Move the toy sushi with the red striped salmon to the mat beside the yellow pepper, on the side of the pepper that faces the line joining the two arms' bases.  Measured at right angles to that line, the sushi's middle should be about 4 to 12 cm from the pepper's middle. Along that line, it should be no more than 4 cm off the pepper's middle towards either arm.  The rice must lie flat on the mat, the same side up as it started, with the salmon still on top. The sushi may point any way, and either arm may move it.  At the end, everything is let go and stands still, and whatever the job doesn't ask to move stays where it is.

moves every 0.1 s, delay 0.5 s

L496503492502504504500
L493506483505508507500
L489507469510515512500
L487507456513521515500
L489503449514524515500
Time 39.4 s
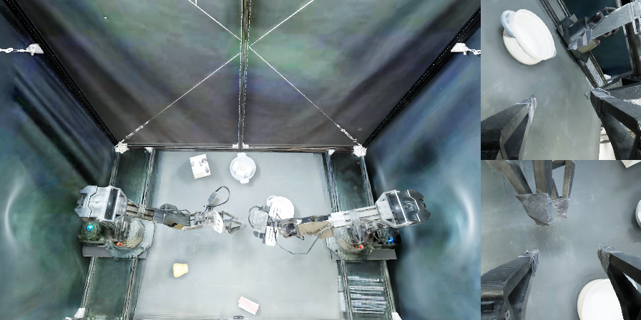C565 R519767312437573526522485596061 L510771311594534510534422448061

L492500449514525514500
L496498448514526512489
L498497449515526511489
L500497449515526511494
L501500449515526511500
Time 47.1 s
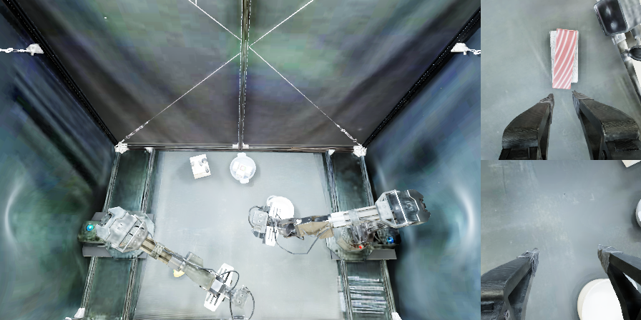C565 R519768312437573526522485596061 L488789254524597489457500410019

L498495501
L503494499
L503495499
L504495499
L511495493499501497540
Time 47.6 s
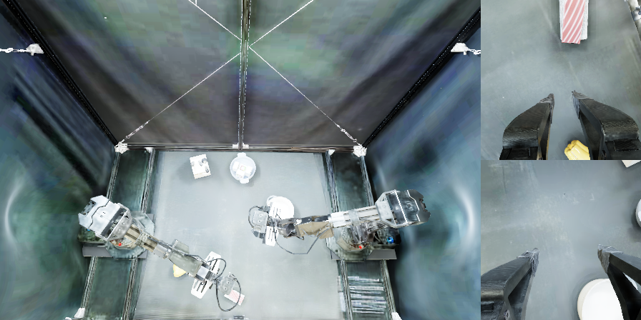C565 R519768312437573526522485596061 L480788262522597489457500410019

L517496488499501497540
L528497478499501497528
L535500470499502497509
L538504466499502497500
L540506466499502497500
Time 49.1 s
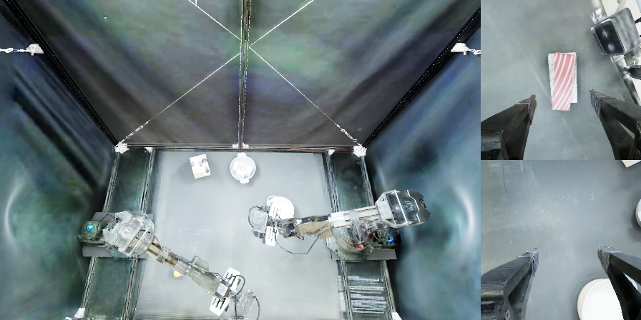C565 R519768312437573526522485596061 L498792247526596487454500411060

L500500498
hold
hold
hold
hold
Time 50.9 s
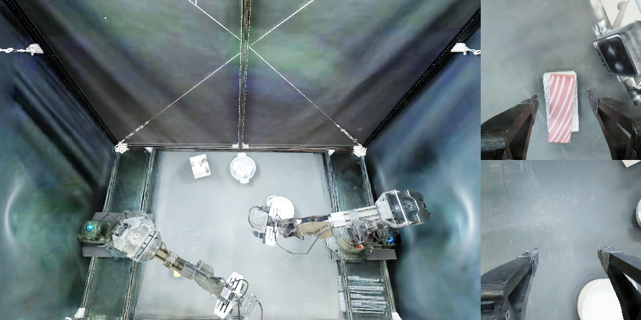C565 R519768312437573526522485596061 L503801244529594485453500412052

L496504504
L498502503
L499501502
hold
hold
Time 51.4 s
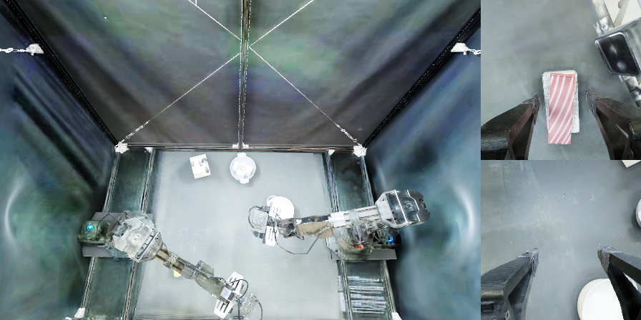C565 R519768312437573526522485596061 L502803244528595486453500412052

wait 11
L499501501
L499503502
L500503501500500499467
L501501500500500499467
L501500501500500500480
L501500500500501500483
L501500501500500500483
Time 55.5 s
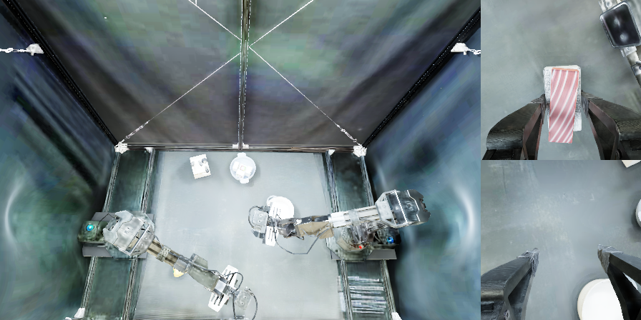C565 R519768312437573526522485596061 L494794253527595487454501411036

L454498533
L454501533
L454506534
L454509534
L454515533
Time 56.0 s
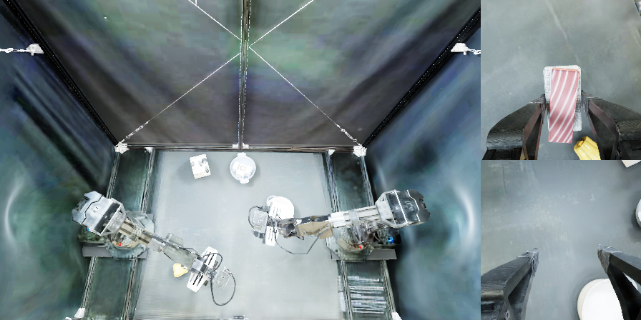C565 R519768312437573526522485596061 L475787268528595486454501411036

L454519532
L464523523
L475525515
L486519505
L492512501
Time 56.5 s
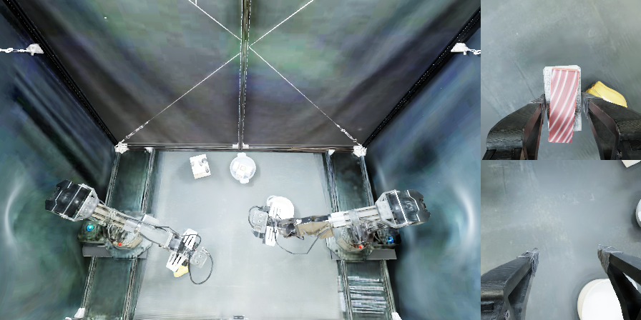C565 R519768312437573526522485596061 L456788284529595486453501412036

L494508499
L494507498
L495506498
L496506498
L496505498
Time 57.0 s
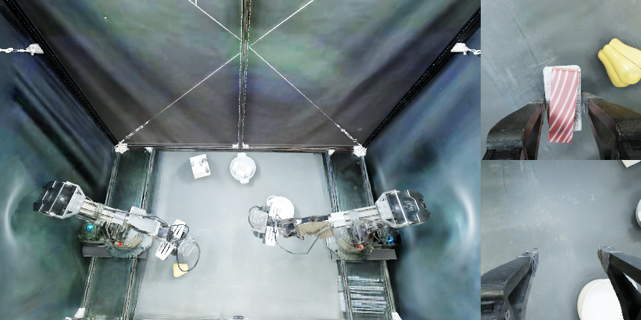C565 R519768312437573526522485596061 L448794291529595486454501411036

L497503499
L499501499
L499501499
hold
hold
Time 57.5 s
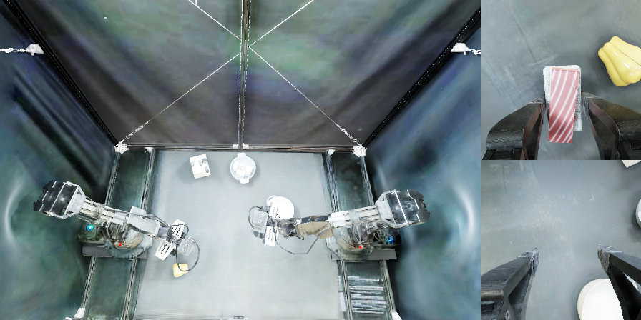C565 R519768312437573526522485596061 L447795291528595486454501411036

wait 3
L500509500
L500517500
L499521500
L499520500
L500513501
L499508501
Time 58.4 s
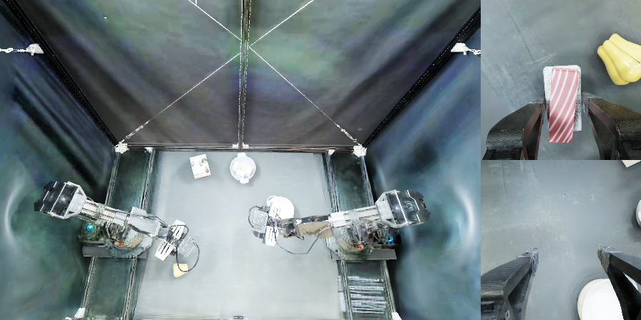C565 R519768312437573526522485596061 L446796291528595486454500411036

L500504501
L500502501
hold
hold
hold
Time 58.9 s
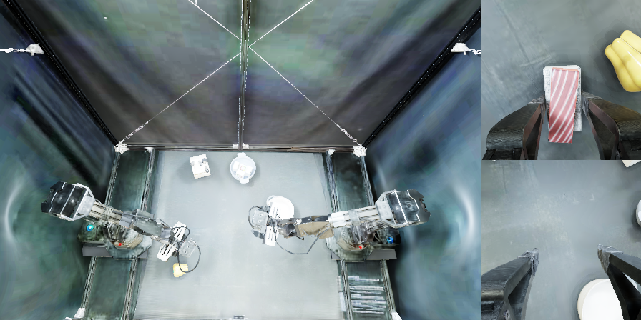C565 R519768312437573526522485596061 L446803291527595486454500411036

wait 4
L499500501500500500518
L500499500500500500518
L500497500500500500513
L501495500
L502484500
L502475500
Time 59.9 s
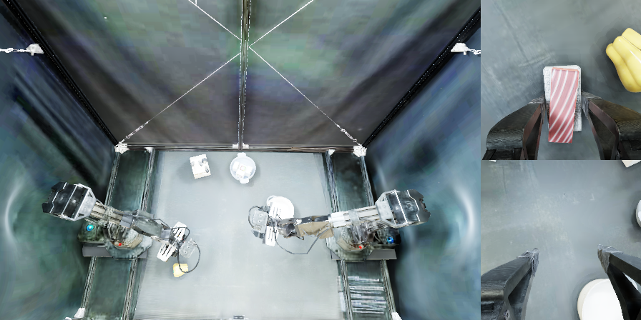C565 R519768312437573526522485596061 L446804291527595486453500412039

L505466499
L505462499
L506466499500500498509
L505472499500500498509
L505482499500500499505
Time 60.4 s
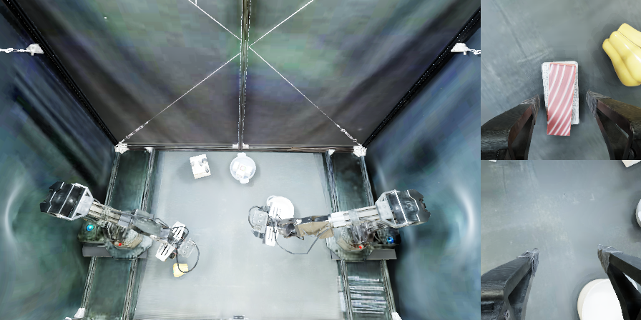C565 R519768312437573526522485596061 L445800291526596486453500412052

L505489498
L505493498
L506494498
L506494498
L506494498
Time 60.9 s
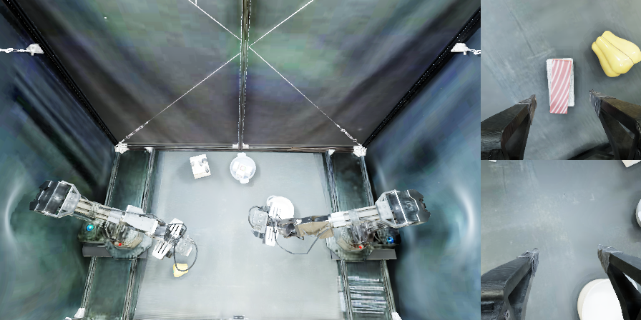C565 R519768312437573526522485596061 L445789291526595486453500412060

L504496498
L502498499
L501499499
hold
hold
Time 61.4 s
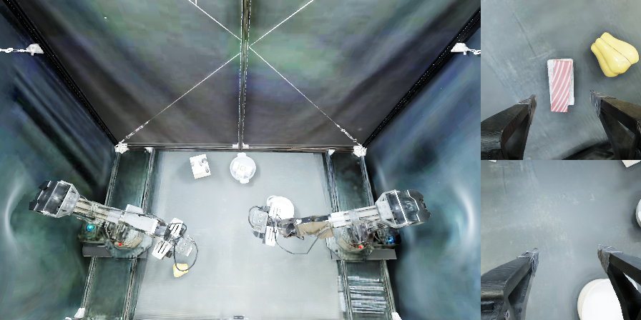C565 R519768312437573526522485596061 L446788291527595486454500411060

hold
hold
hold
hold
hold
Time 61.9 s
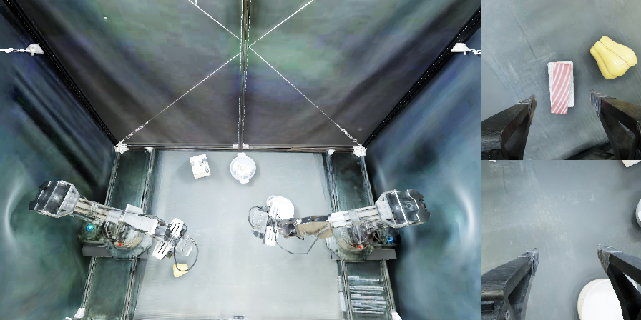C565 R519768312437573526522485596061 L446787291527595486453500412060

hold
hold
hold
hold
hold
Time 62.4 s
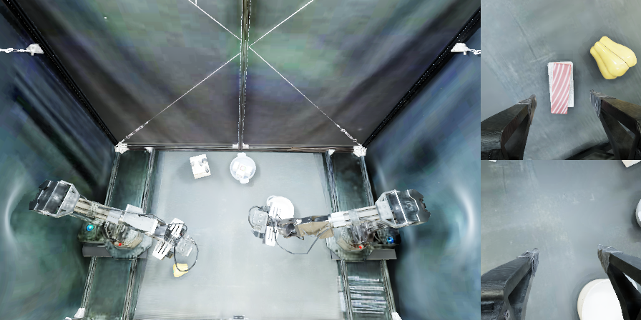C565 R519768312437573526522485596061 L446787291527595486453500412060

hold
hold
hold
hold
hold
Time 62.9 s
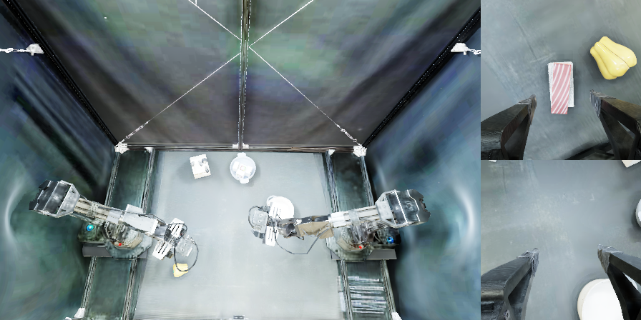C565 R519768312437573526522485596061 L446787291527595486453500412060

done
